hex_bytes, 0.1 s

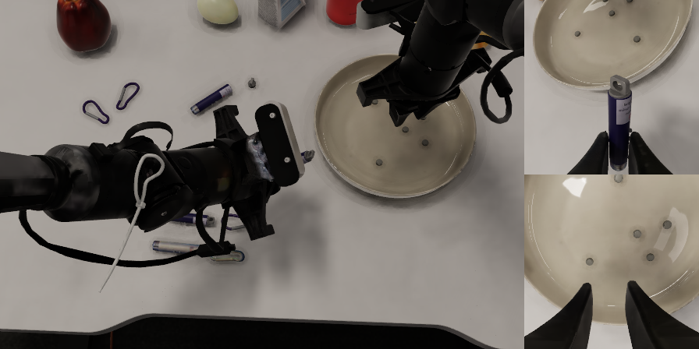R 154 611 356, -5 100 0, 95 5 32, 21. L 4 633 294, 53 74 41, 28 30 -91, 11. Camera 715, -2 91 41, 100 2 0

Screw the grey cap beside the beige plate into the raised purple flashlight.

80F82C8597FA7E87A0C6D7D57F57EB7E57A582AFFF
